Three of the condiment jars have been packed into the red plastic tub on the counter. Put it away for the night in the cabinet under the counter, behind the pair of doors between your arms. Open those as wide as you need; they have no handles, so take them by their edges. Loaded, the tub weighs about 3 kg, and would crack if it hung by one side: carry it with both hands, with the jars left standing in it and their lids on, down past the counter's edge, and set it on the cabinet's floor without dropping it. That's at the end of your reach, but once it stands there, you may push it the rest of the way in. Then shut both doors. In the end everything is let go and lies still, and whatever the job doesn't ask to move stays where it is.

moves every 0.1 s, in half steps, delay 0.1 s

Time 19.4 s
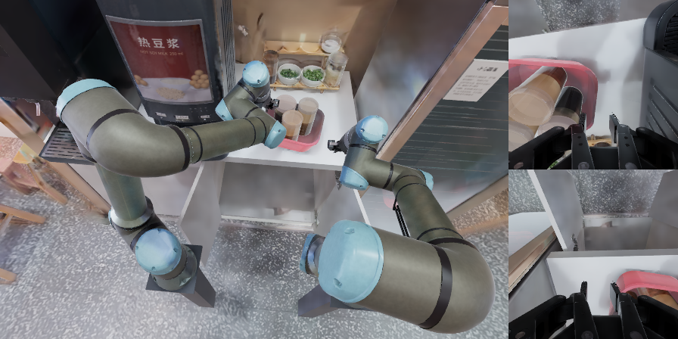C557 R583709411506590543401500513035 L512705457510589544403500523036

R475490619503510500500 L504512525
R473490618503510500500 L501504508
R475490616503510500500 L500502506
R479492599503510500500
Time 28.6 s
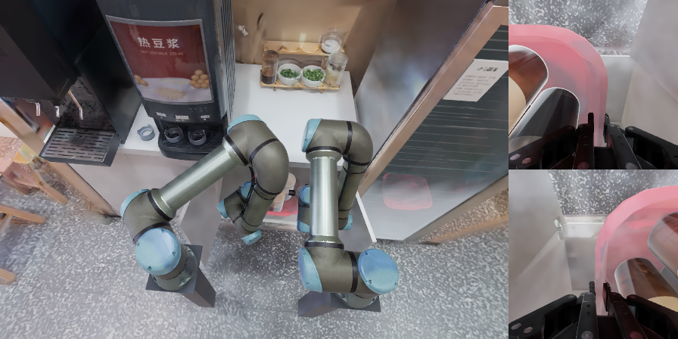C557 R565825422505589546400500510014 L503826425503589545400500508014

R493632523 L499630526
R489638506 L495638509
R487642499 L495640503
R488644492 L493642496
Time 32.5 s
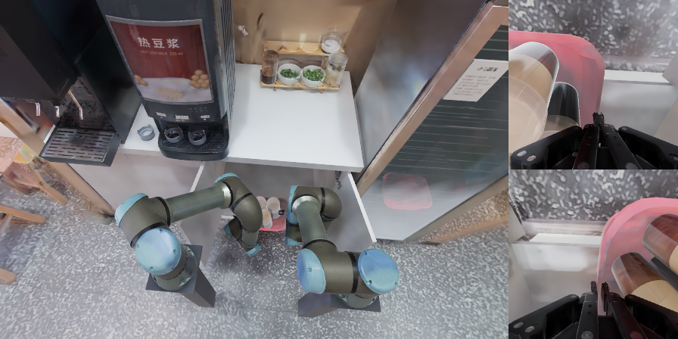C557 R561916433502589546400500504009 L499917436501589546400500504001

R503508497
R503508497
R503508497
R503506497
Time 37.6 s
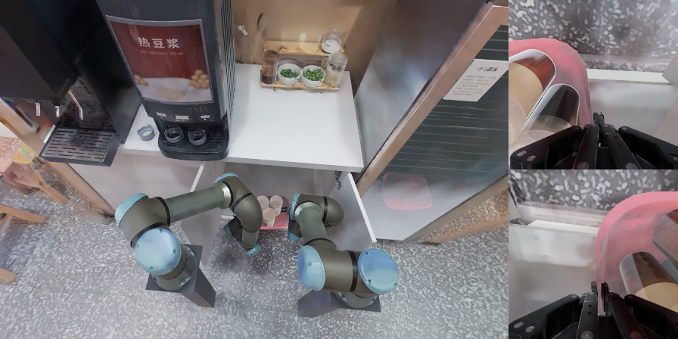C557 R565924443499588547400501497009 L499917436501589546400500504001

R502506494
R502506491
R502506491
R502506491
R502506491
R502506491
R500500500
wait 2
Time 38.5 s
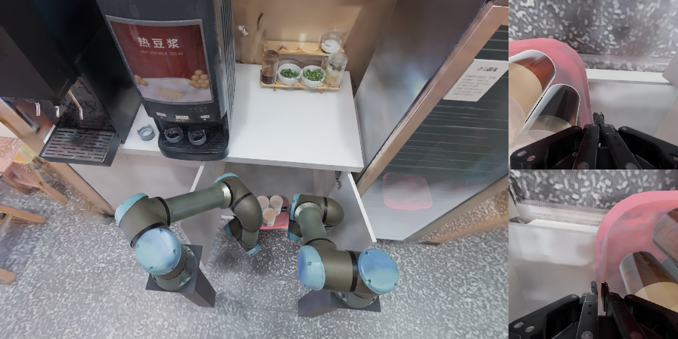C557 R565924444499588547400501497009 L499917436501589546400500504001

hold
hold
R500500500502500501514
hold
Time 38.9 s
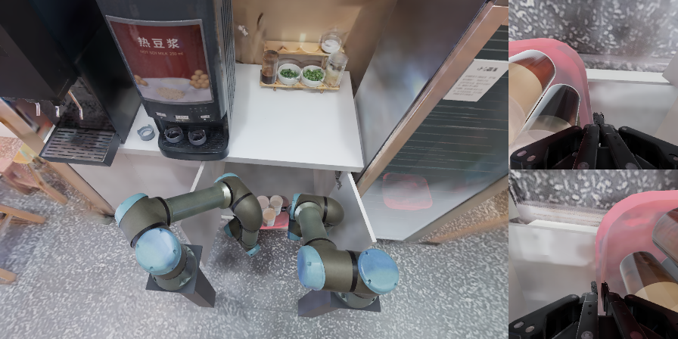C557 R565924444499589546400501497009 L499917436501589546400500504001

R501498498502500501527 L500498497
R502500494498500499517 L498494496
R503490487498500499512 L492476482497500500500
R504476490 L487458472496502499500
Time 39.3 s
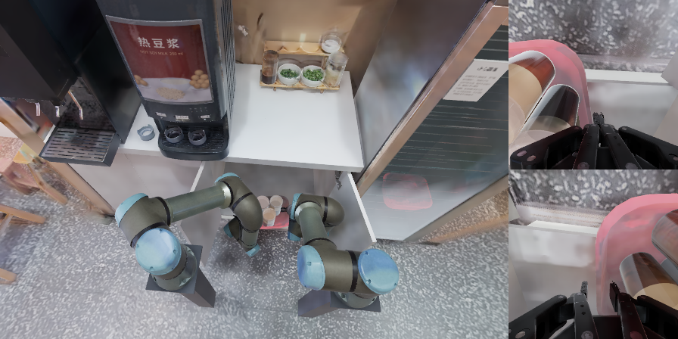C557 R566924443499589546400500497035 L498917436501589546400500504001

R498468469 L476430455493504499500
R496466454499502502500 L471414445493506499500
R489476421496504502506 L465396437492504501500
R488482404493508502506 L468390437490504499500
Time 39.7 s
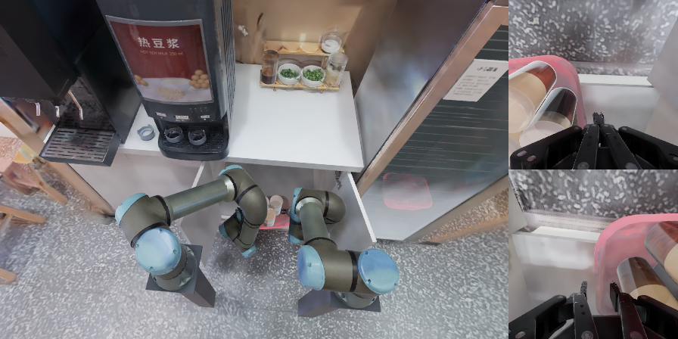C557 R565919436499589546400500498035 L493904428502591542400500506001

R480496386492508501510 L471380445489504501500
R477502384489510501505 L476374455489504501500
R459516395490508502521 L481362467489502501500
R447524403490508502517 L484354475487500499500
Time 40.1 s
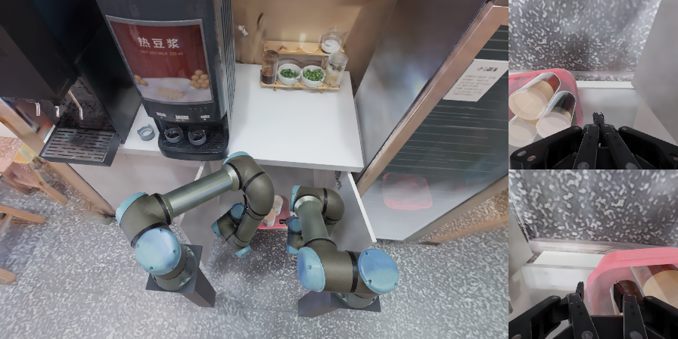C557 R562918416501592540400500503046 L488883418503593535400500508001

R423536424494506500532 L487346481487500499500
R412544436494504500520 L489346482489500501500
R404548458497504500524 L486346482489500501500
R407546469496502502512 L488348484487500502500
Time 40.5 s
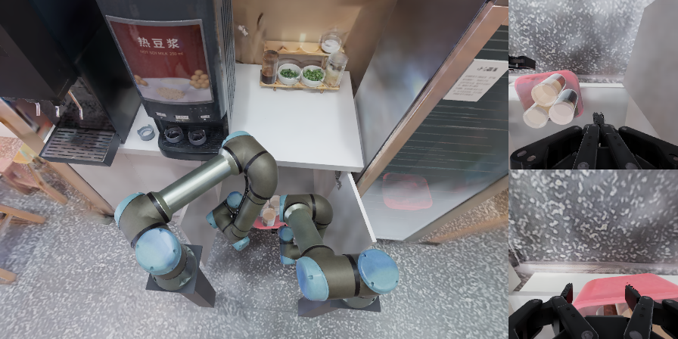C557 R548924403502593536400500507078 L485856414503596528400500508001

R414542488497502500508 L486346482486500501500
R422538501 L486346482489500501500
R442528518 L477348480490500499500
R455520527 L470350479492500501500
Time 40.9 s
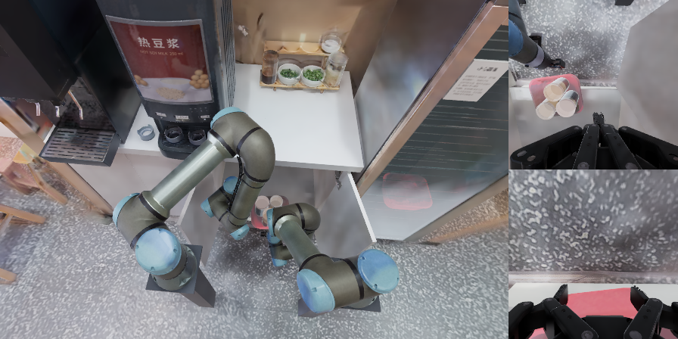C557 R533931402503594535400500508087 L483828411502598521400500508001

R478512534 L459356477492500501500
R488508535 L452358476
R499504537 L444360472
R502502540 L442358473497500500500
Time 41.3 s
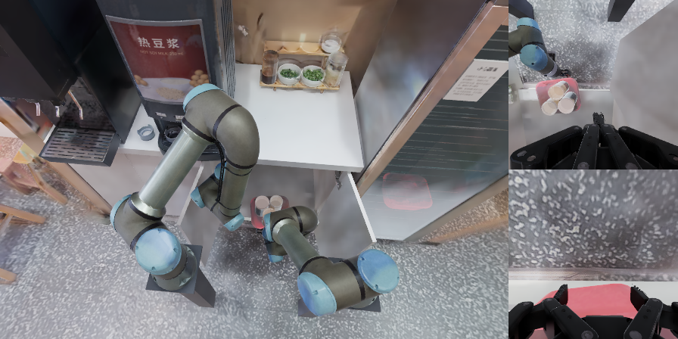C557 R529934407503594535400500508087 L475802406502599516400500508001

R505500549 L440358471
R505498555 L440360474
R505498561 L436374476497502500500
R505498561 L431384485
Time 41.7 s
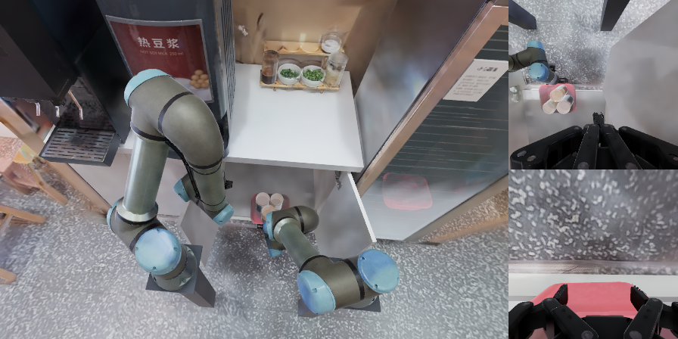C557 R530934416503594534400500508088 L464777401501599515400500508001

R506498566 L418414497496500499500
R503498566 L408436504
R504500565 L393470515494500500500
R505498563 L389486523494500500500
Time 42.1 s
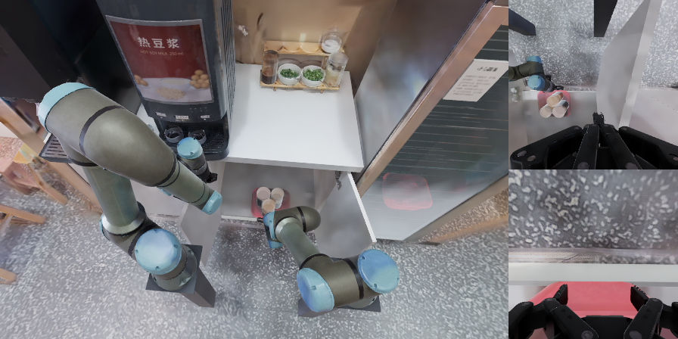C557 R531934427503594534400500508088 L449762400502599513400501508001

R507498559 L398510528493500502500
R505498552 L414522522
R502500540 L446542513496500502500
R502500528 L464556508496500499500
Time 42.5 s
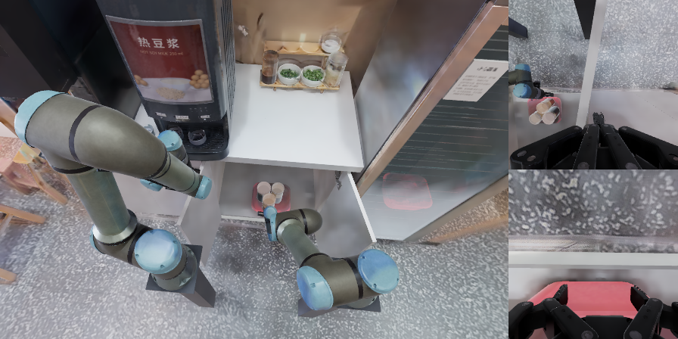C557 R531934436503594534400500508088 L432763405501600509400500508001

R502498515 L490562502
R501498508 L499558502
L507540498
R499498504 L503526497499500502500
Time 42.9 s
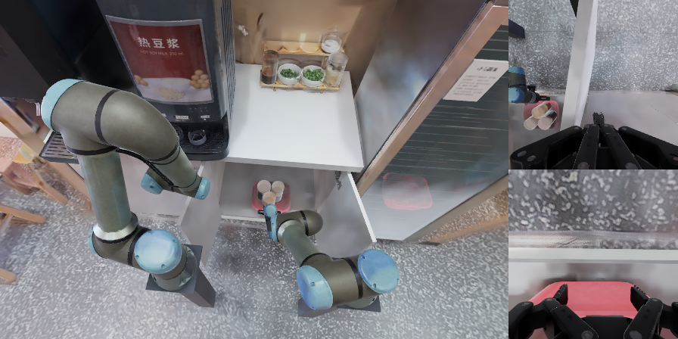C557 R532934439503594534400500508088 L429773405502600508400501508001

L501510498
L500504500
hold
hold
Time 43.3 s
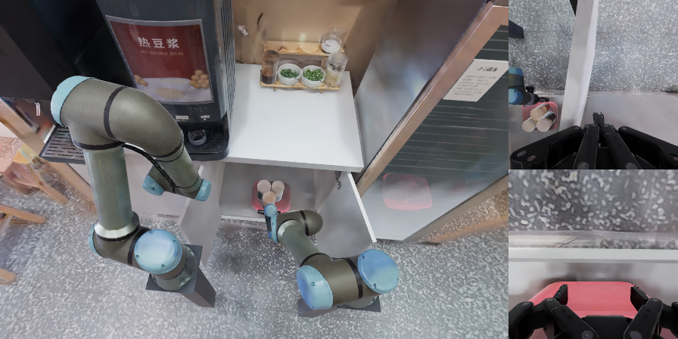C557 R532934439503594534400500508088 L430775405501600507400500508001

hold
R501490493500502500492
R503480484500502500492
R508454464500500500476
R510436453502500501483
R518404441500500500472
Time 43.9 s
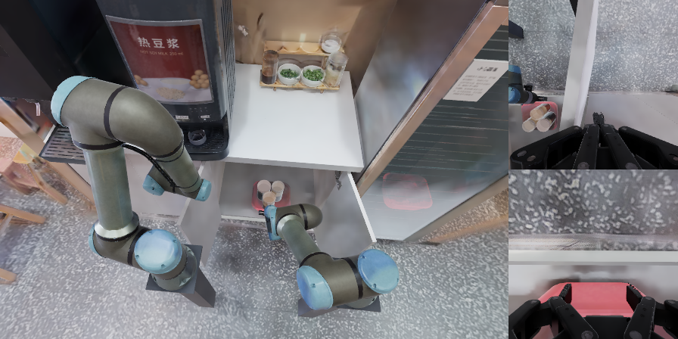C557 R533929434503594534400500508071 L430775405501600507400500508001

R525386442499500502487
R535364448497500500476 L507502498
R539356459496500502488 L515502495
R542346465496500502477 L534500492497500500500
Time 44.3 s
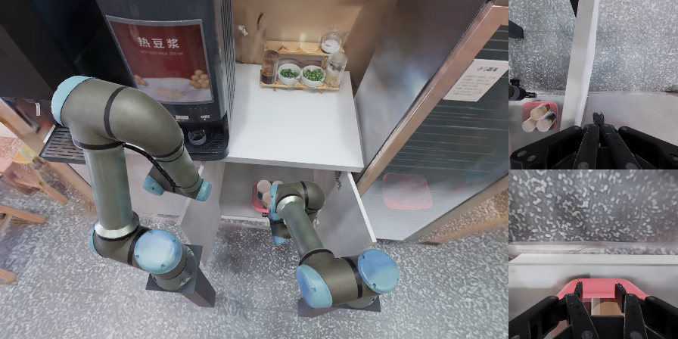C557 R538909423503594533400500509043 L430775405501600507400500508001

R542342468496500502488 L547500489
R545342467496500502476 L564498487496500502500
R543342469494500500488 L576498484
R545344467494500500477 L581498484
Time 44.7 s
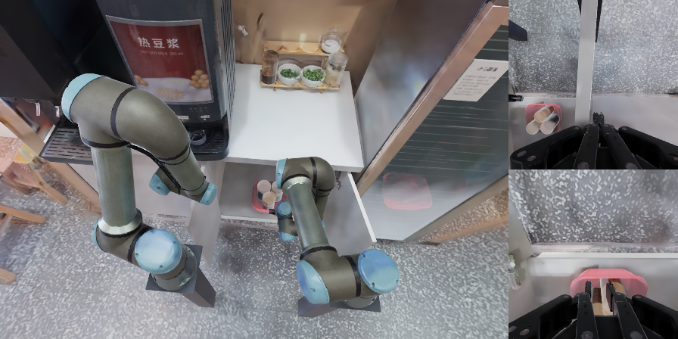C557 R545881417502595530400499509019 L439775403500600505400500508000

R543342466494500500488 L584498483
R548344467496500502488 L591498484507500498500
R549344469496500502500 L594498484510500498500
R553346467494500500500 L598500485515500498500
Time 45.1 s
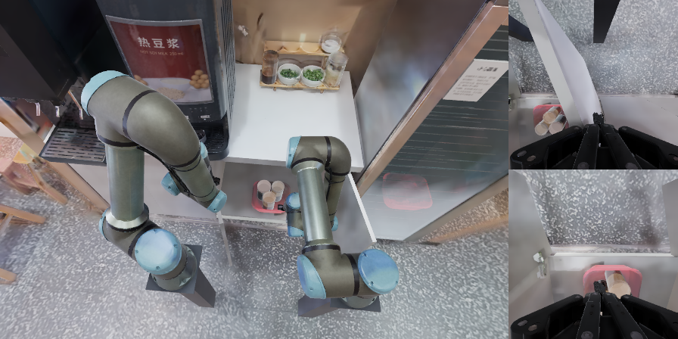C557 R554853410502596526400499509001 L455775400500600507400500508000

R553346467 L597502490517500499500
R556348467494500500500 L595504498523500499500
R557346465494500500500 L593504507525502498500
R559346467494500500500 L588506521530502497500
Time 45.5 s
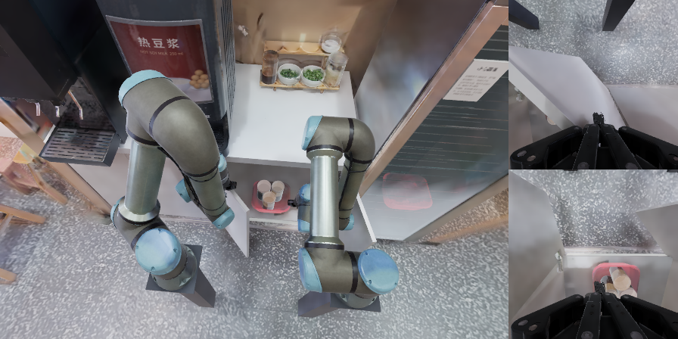C557 R563825404502597523400500509000 L472775399501598519400500508000

R559346464494500500500 L586508533535500496500
R560352462 L578512542538498496500
R561354461494500500500 L575512545538500496500
R568362453496500502500 L562516547537500498500
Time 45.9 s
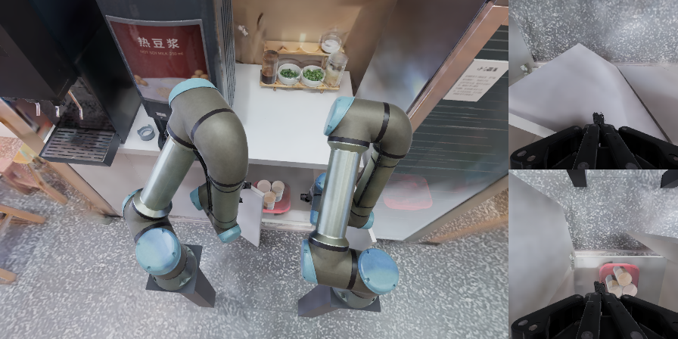C557 R574798397502598519400500509000 L487777405503592539400500508001

R572366449494500500500 L558516549537500498500
R580380440 L547520549535500496500
R581386438496500502500 L541518550532500497500
R589404445496500502500 L531520549528500498500
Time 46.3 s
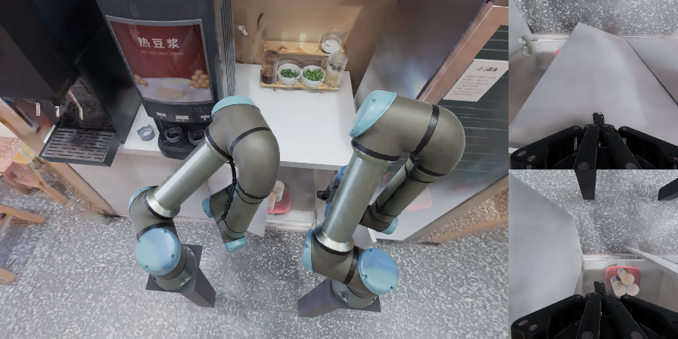C557 R587775387501599516400500509000 L498779414505581559400500508000

R592416456 L527518548525500498500
R602446478496500499500 L521516543520500499500
R610464490494500500500 L517514539517500499500
R615486508494500500500 L512512535514500499500
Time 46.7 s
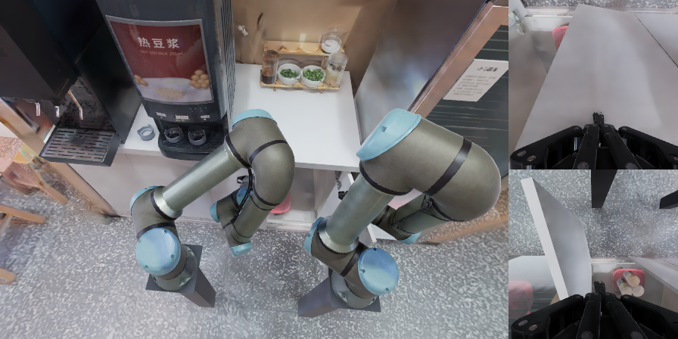C557 R604761380501599514400500509000 L503782422506571570400500508001

R614496513494500500500 L508510534511500499500
R594516514 L505508528508500499500
R576530511494500500500 L504506525
R541550504 L501504517503500500500
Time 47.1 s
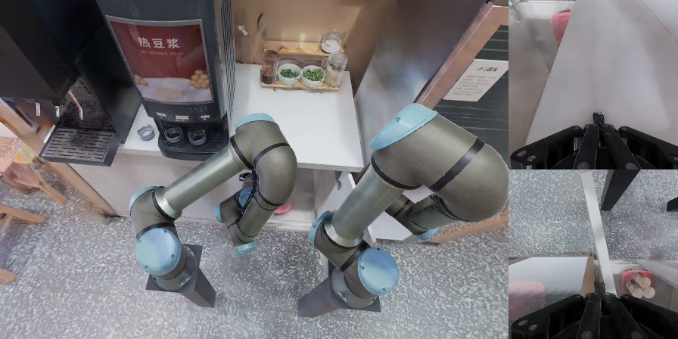C557 R623762382501599510400500509000 L504784428506566575400500508001

R523560504496500502500 L501502514503500500500
R503560500 L498502506
R497550500 L499502504
R497530500
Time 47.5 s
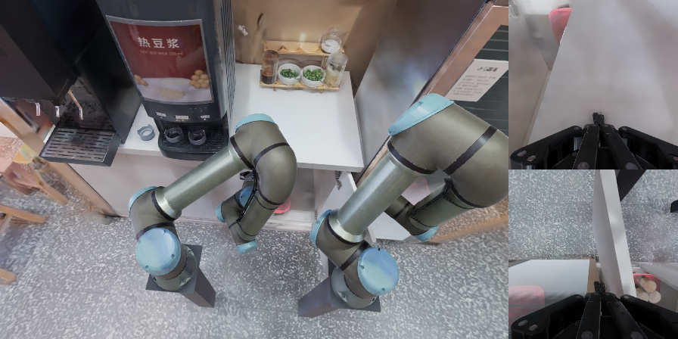C557 R627771383500600508400499509000 L505785430507565576400500509001

R496518499
R498506499
hold
hold
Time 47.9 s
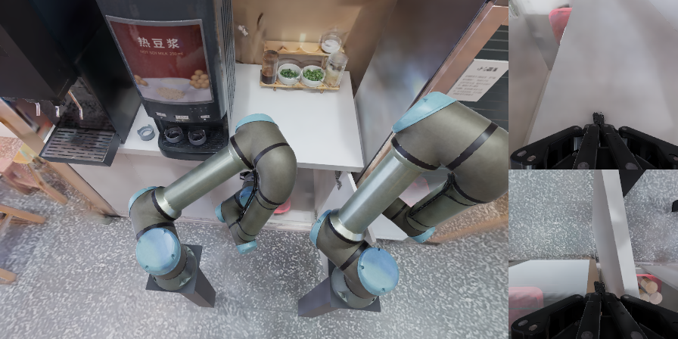C557 R627774383500600508400499509000 L505785430507564576400500509001

hold
R490500499 L494496495494500500514
R480500498497500500500 L489490488489500501513
R456500499 L478474470475500502536
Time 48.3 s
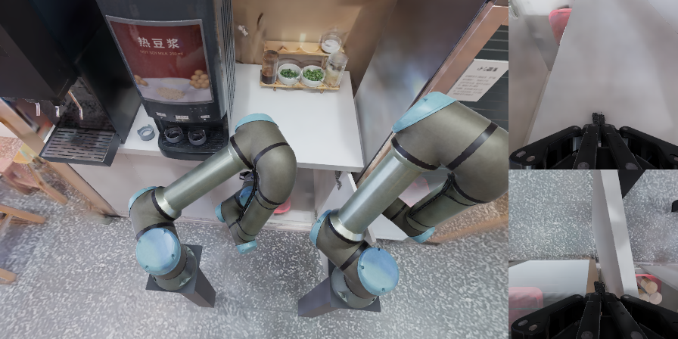C557 R626774382500600508400499509000 L504784430507566575400500509008

R440498498 L472466459466500502524
R419498498497500500500 L463452446455500503540
R406498497 L459448440451500505535
R401498503 L458442436448498505540
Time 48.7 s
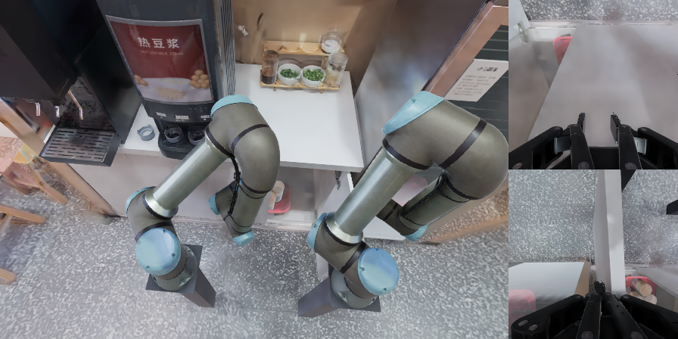C557 R615774382500600506400499509000 L499778422505581559400500509045

R400498505 L459444437449498503537
R405496515507500498500 L466454448458498503525
R405498517511500496500 L472462459466500502513
R407500524515500498500 L486480477480500501500
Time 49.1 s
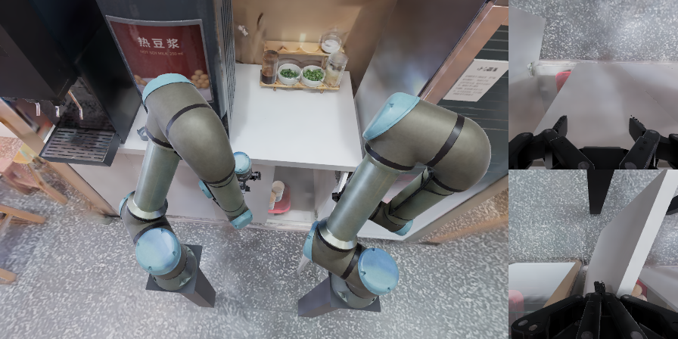C557 R597774383500600508400500509000 L492769411502595532400500508088

R407502527517500499500 L492488488490500499500
R410502533521500500500 L497496497
R412504537525498498500
R418508545531498498500
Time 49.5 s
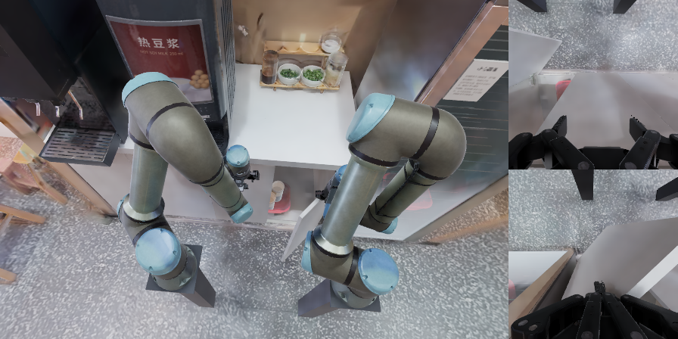C557 R581774389502598519400500509000 L491767409502597526400500508088

R421510550534500498500
R428512554537500498500
R434512557538500496500
R444516557538500496500
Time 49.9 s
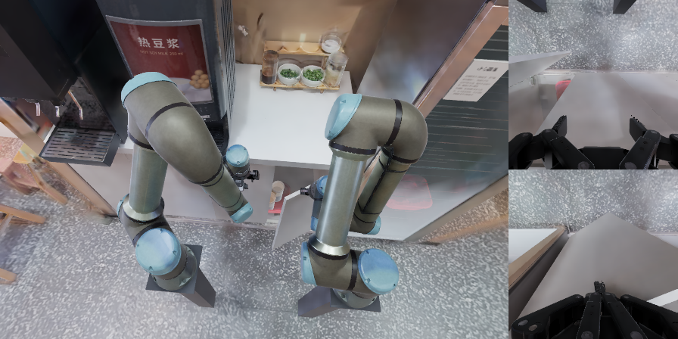C557 R567776398503592540400500508000 L491767409502597526400500508088

R451518558537500498500
R464518559534500498500
R468520557531500498500
R475518555528500498500
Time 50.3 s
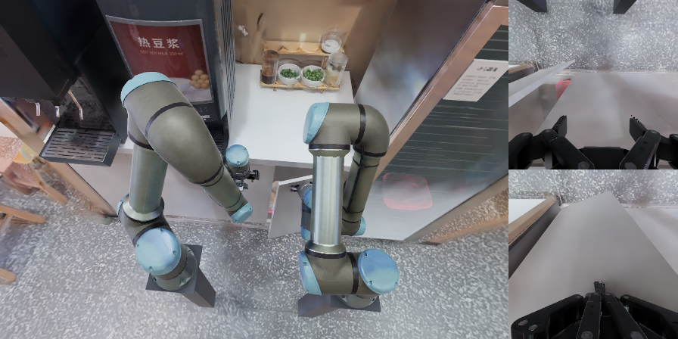C557 R559778408505580559400500508000 L491767409502597526400500508088

R478518552525500498500
R486516546521500497500
R489516543517500499500
R492512536513500498500
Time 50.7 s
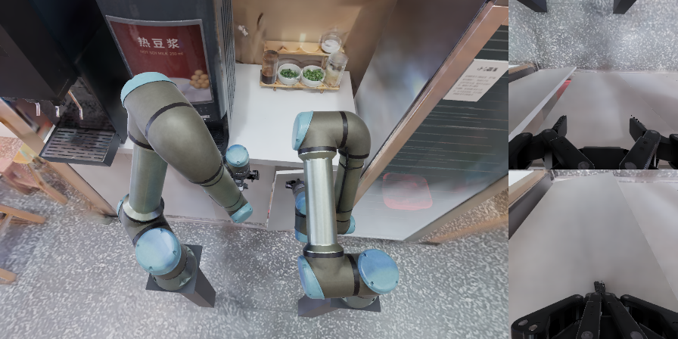C557 R555782417506570571400500508000 L491767409502597526400500508088

R494510534511500499500
R496508526508500499500
R497506524507500501500
R498504517
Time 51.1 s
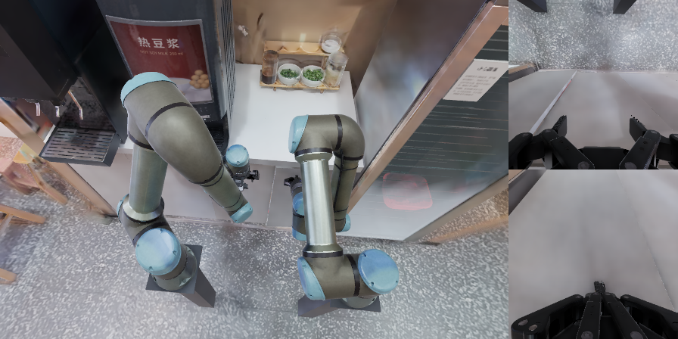C557 R554783423506565575400500508000 L491767409502597526400500508088

R500502516
R500502506
R500502503
R500500503
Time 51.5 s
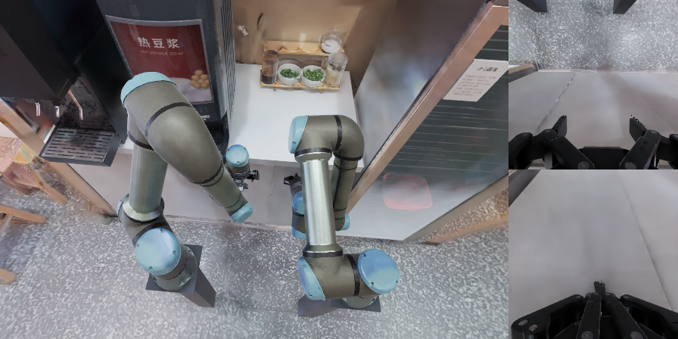C557 R554784425506565576400500508000 L491767409502597526400500508088

hold
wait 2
R501494493496500499516
R500490484490500499516
R503478463477500501540
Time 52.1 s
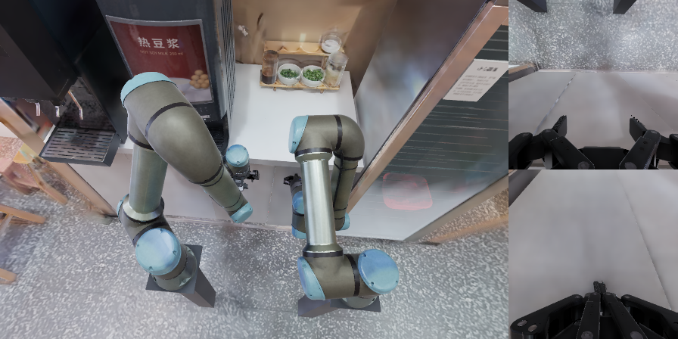C557 R554784424506566575400500508008 L491767409502597526400500508088

R504472450468500503533
R506460433455500506540
R507456429451500505540
R507456432454502504540
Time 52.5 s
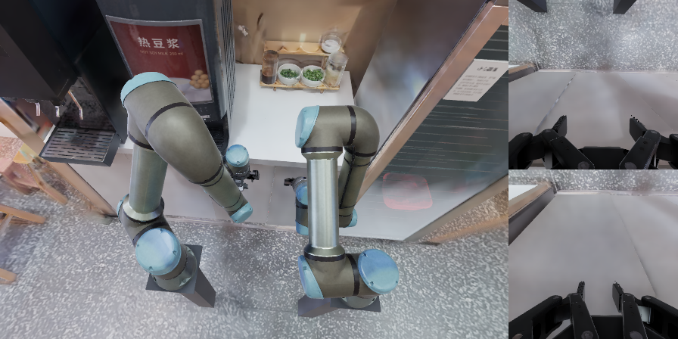C557 R555779415505581559400500508048 L491767409502597526400500508088

R506464442462500504533
R502476462475500502521
R501484474485500502509
R501492490494500500500
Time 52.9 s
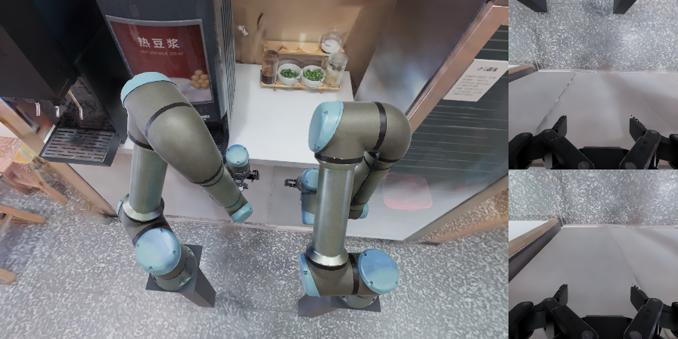C557 R556773405503592539400500508088 L491767409502597526400500508088

R503496497
hold
hold
hold
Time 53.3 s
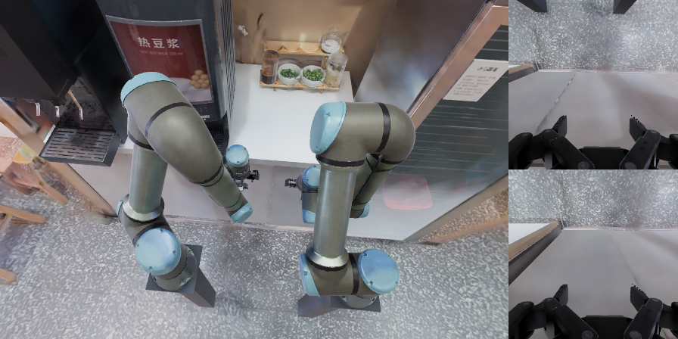C557 R556772405503592538400500508087 L491767409502597526400500508088

hold
hold
hold
hold
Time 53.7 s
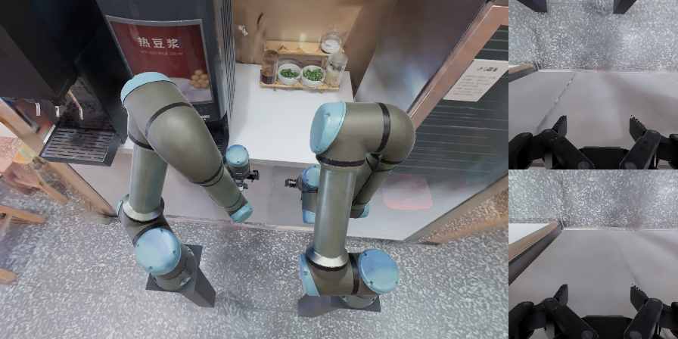C557 R556773404503592538400500508087 L491767409502597526400500508088

hold
hold
hold
hold
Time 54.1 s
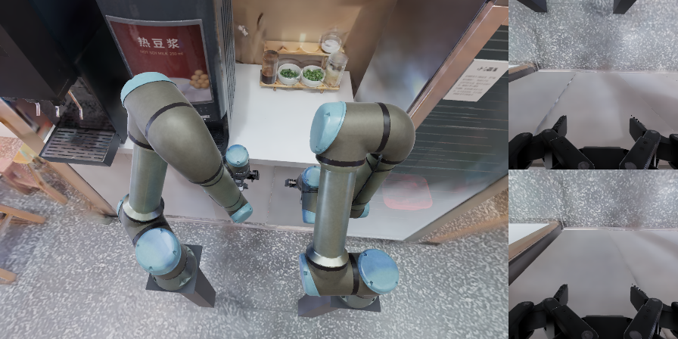C557 R556773404503592538400500508087 L491767409502597526400500508088

hold
hold
hold
hold
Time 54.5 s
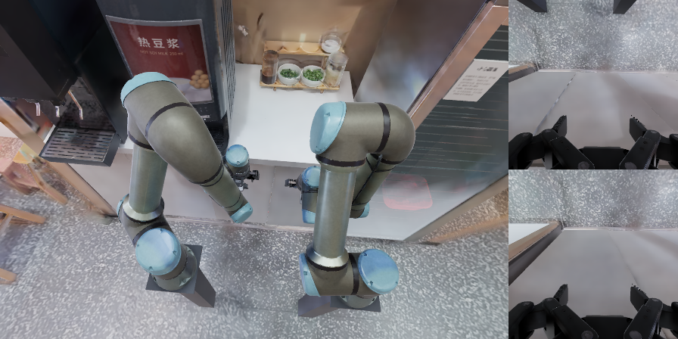C557 R556773404503592538400500508087 L491767409502597526400500508088

done
